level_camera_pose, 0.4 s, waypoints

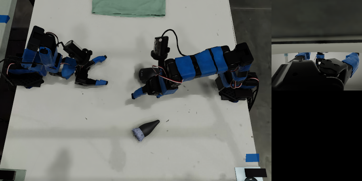R 66 592 201, -13 99 -3, 98 14 13, 65. L -87 640 276, 93 35 -12, 14 -2 99, 77. Camera 657, 2 94 34, 100 -3 0
R517648300487599497598514513065 L478660319593535488514498599077

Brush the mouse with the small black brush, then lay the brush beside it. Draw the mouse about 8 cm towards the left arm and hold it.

R515648286480598492588514455066 L478660319593535488514498599076
